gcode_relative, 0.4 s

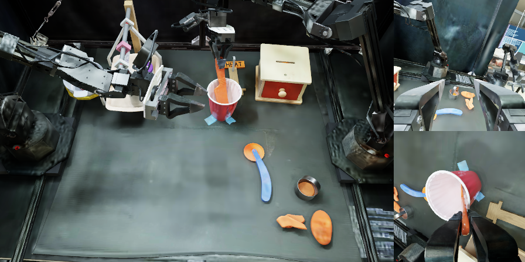R 204 -53 152, -52 2 -86, 84 19 -50, 5. L -21 -2 283, -15 -99 0, -94 15 29, 46. Camera -427 -3 812, 52 1 -85, 3 -100 0

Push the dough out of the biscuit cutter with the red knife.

T1 G91 G1 X-18.1 Y-6.4 Z45.3 A2.9 B-9.5 C-0.4 S0.0
T2 G91 G1 X0.0 Y0.0 Z0.0 A0.0 B0.0 C0.0 S44.2
